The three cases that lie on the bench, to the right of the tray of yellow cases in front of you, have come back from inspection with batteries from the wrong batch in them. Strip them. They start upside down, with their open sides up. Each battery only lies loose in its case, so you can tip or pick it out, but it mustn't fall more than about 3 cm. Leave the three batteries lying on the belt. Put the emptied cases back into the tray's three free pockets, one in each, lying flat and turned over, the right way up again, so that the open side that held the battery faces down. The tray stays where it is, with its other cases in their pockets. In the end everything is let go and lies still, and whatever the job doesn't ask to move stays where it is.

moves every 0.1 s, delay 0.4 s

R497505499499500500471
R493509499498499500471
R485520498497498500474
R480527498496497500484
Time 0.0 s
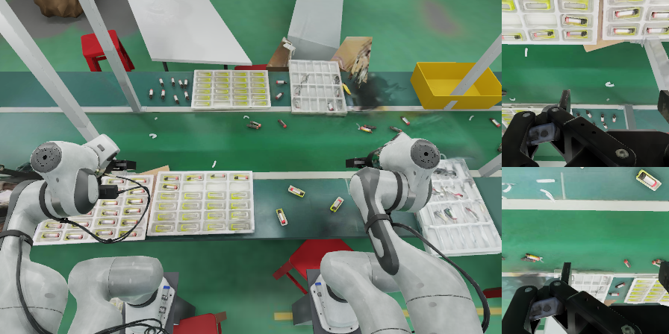C558 R598707377500588548400501498087e583663227 L391707373501588547400501500088e405663223

R474537497494497500493
R470541496493496500500
R465547495493495500500
R463551495493495500500
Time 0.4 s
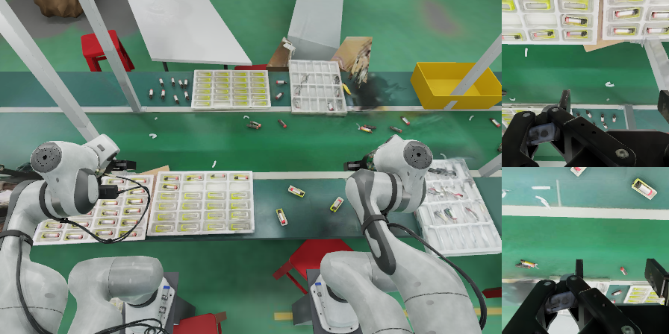C558 R593714375499590543400501494058e585662228 L391707373501588547400501500088e405663223

R460555495491495499500
R459556496491495499500
R458556496491495499500
R459557494491495499500
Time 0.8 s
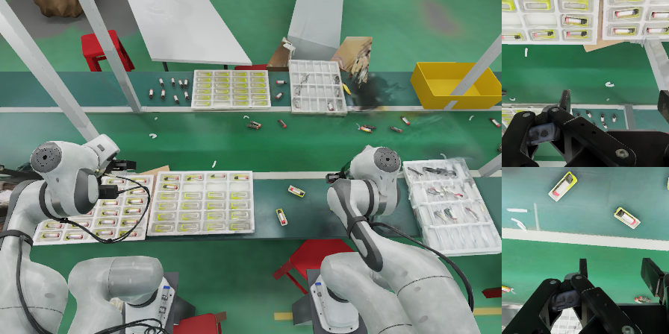C558 R579734372496595532401501487058e588656235 L391707373501588547400501500088e405663223

R460554495491495499500
R461552497492495499500
R465547497493496499500
R467544496493497499500
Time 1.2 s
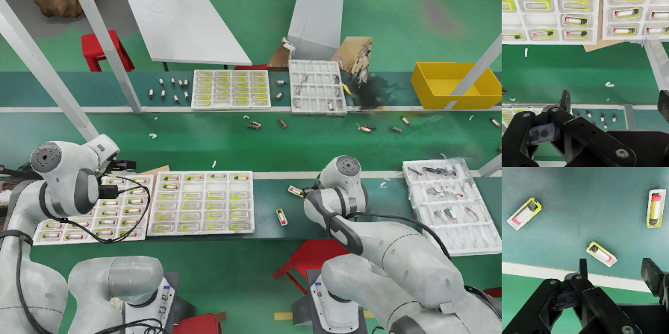C558 R564756369497598519402501480058e589645251 L391707373501588547400501500088e405663223

R473536497494497499500
R476531498495497499500
R484520499497498499500
R490513500
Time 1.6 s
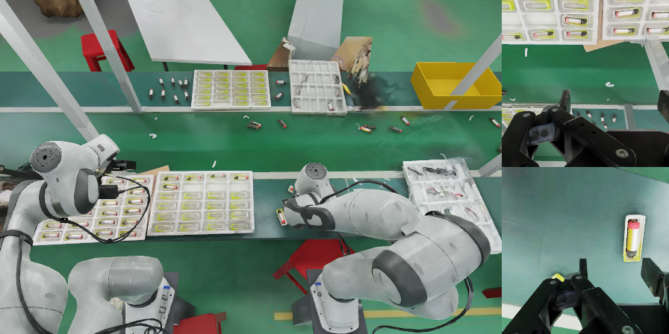C558 R547780365499600505404500472058e582635284 L391707373501588547400501500088e405663223

R497504501
hold
hold
hold
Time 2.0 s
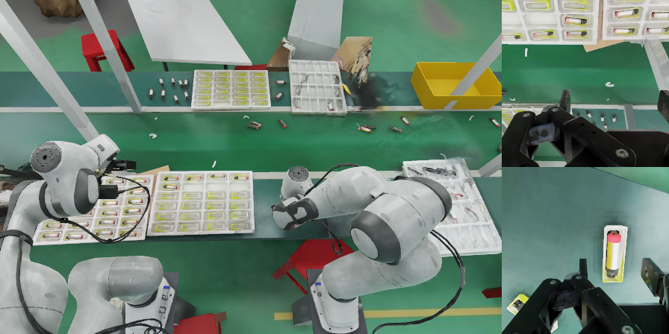C558 R540790364500600500405500469058e576636300 L391707373501588547400501500088e405663223

R497509500 L503503503499502500500
R495518500 L506506505499503500500
R496524500 L513513512498506500500
R498522502 L518518516497509500500
R500515502500500500487 L524524521496512500500
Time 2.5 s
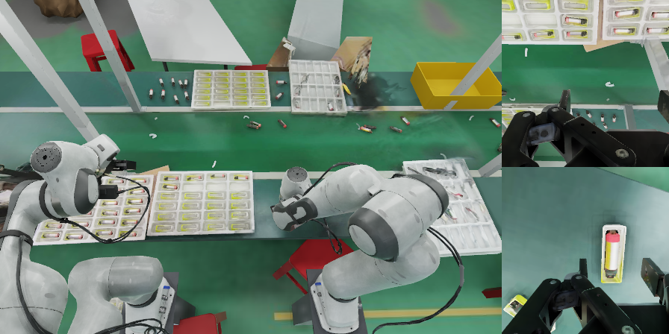C558 R539791364500600500405500469058e575636304 L391707373501588547400501501088e404662225

R500513501500500500487 L526526525496514500500
R500507501500500500460 L531530528495516501500
R500502501500500500460 L533532530495518501500
R500499501500500499460 L537534532495519502500
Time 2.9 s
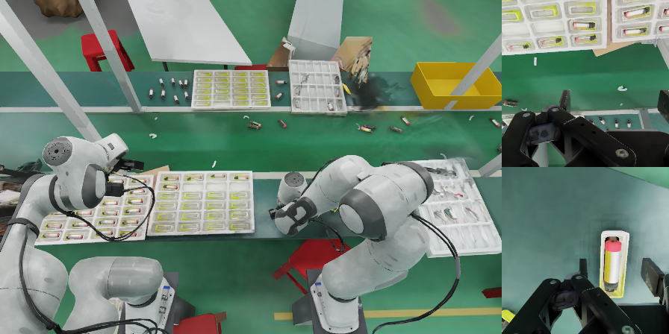C558 R538799364500600500405500469057e573639313 L397713378505590543401501511088e401656230

R500500500500500499464 L536535532495519502500
R498493503500500500473 L538535532496519502500
R496486506499500501474 L539534533496519502500
R494477511499501502474 L538533531497519502500
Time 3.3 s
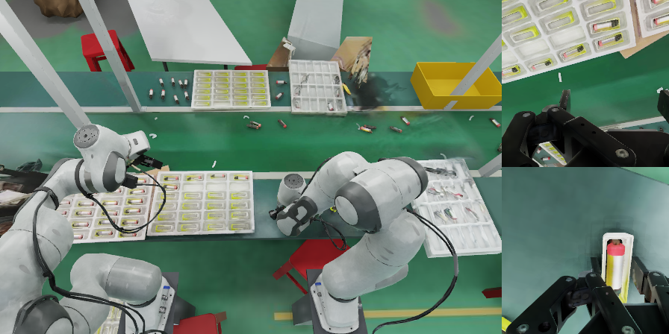C558 R538801364500600500405500469027e573640316 L412728391514593533408500540088e394642254

R491475513499502503490 L538532530497519502500
R488480519498502506490 L536528526498517501500
R485485523497502508490 L535525524499516501500
R479487532496504513490 L533522520501515498500
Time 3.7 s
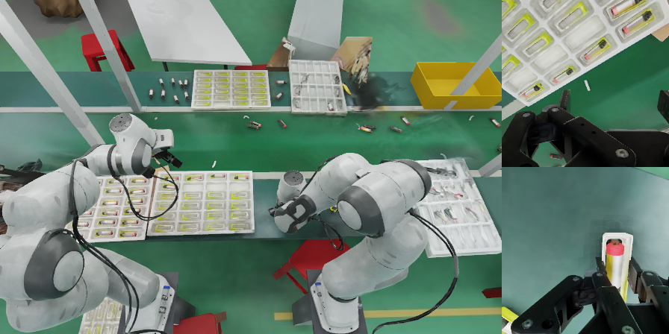C558 R537796367498600500405498470026e573639313 L428744404518596522424500565088e397635282

R475487537495504516490 L532521518502514496500
R470487544495504521490 L534519517505514490500
R469488548495505523490 L539519518507515485500
R466488551496506526490 L537519516508514480500
